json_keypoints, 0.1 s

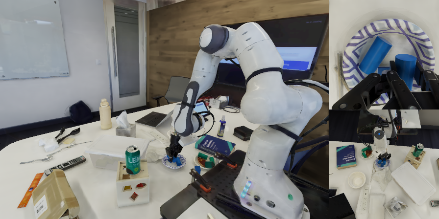R 446 -34 54, 2 10 -99, 0 99 10, 29. Camera -100 559 650, 69 -64 -34, -67 -74 4
{"arm": {"points": [443.0, -46.5, 173.2, 445.8, -58.6, 51.3, 445.8, -9.7, 56.4]}}

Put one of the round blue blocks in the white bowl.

{"arm": {"points": [461.1, -76.4, 200.1, 461.4, -77.7, 79.7, 461.4, -57.7, 81.1]}}
